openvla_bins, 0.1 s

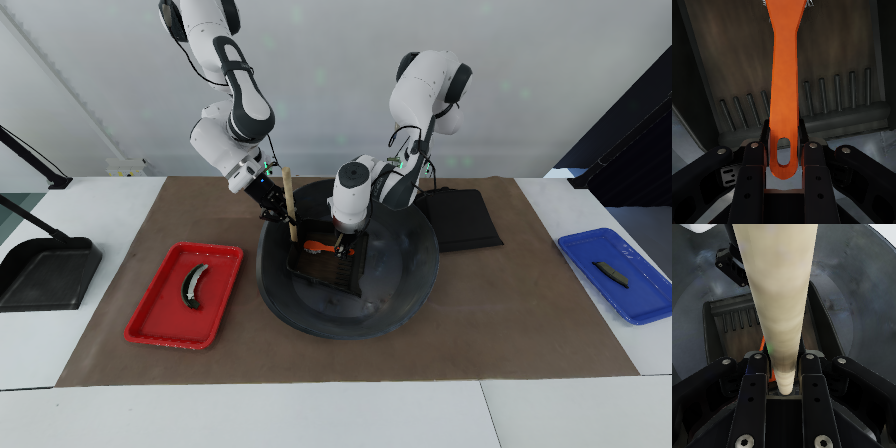R -122 -13 737, 67 66 35, -44 73 -53, 21. L 32 94 816, -2 59 81, 39 -74 55, 24. Camera 803, 3 -58 -81

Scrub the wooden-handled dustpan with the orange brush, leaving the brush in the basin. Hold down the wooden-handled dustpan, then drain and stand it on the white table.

128 128 128 128 128 128 0 137 132 126 128 133 135 0
